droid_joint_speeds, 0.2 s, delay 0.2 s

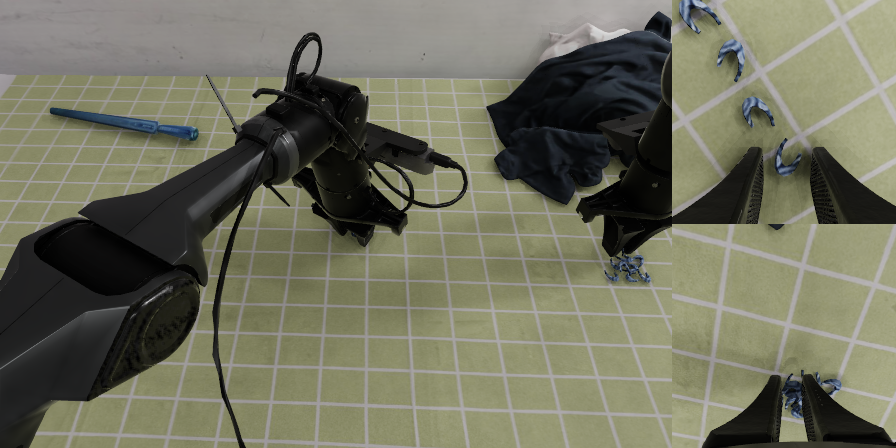R joints -1 125 -99 1 66 -14, 440 -311 29, 1 1 -100, 21 -98 -1, 13. L joints -29 145 -132 -4 65 4, 479 -4 11, 20 -14 -97, -57 -82 0, 24. Camera 11 18 525, 68 0 -73, 0 -100 -1

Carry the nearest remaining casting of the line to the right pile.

[0.01, 0.02, -0.06, -0.03, 0.06, 0.02, 0.76, 0.00, 0.00, 0.00, 0.01, 0.00, 0.00, 1.00]
